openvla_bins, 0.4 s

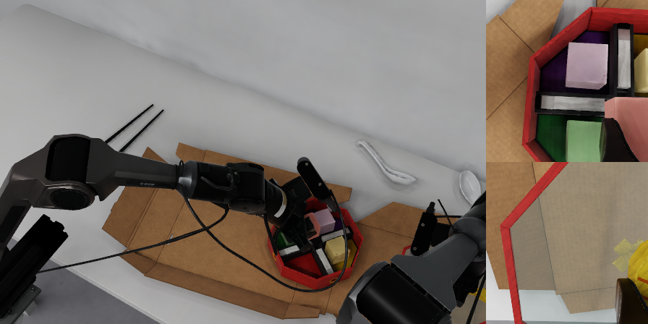R 349 198 939, 2 58 81, 42 -74 52, 24. L 113 114 1032, 50 34 80, 39 73 -56, 32. Camera 984, 0 -61 -79

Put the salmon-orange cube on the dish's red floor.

128 128 128 128 128 128 25 130 153 129 128 129 131 65
